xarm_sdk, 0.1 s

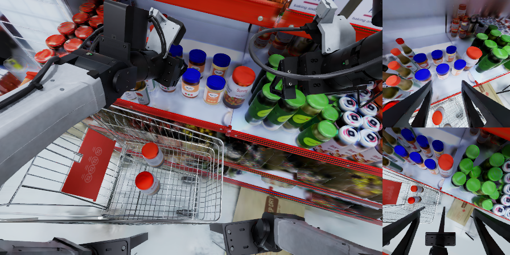R 277 -269 311, 45 2 -89, 2 -100 -1, 98. L 430 -31 241, 62 -57 -54, -66 -75 2, 54. Camera 61 -9 583, 45 -11 -88, -12 -99 6
right.set_servo_cartesian([276.7, -269.0, 310.7, -179.3, -26.6, 0.9])
right.set_gripper_position(850)
left.set_servo_cartesian([430.2, -31.2, 241.5, 177.4, -57.4, -39.3])
left.set_gripper_position(463)

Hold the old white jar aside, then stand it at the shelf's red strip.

right.set_servo_cartesian([276.8, -268.9, 310.8, -179.3, -26.6, 1.0])
left.set_servo_cartesian([418.6, -70.8, 245.5, 178.1, -60.8, -42.9])
left.set_gripper_position(471)
